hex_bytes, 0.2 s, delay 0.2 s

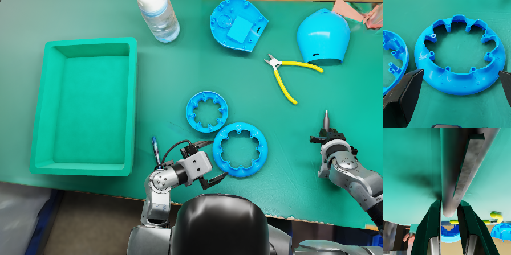R 236 840 91, 4 80 59, -100 -1 7, 14. L -41 808 18, 77 55 33, 40 -1 -92, 81. Camera 851, -13 98 12, 99 13 0

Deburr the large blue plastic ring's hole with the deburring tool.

7D18187A77E38AF7D6FFF7F3806823800800800001
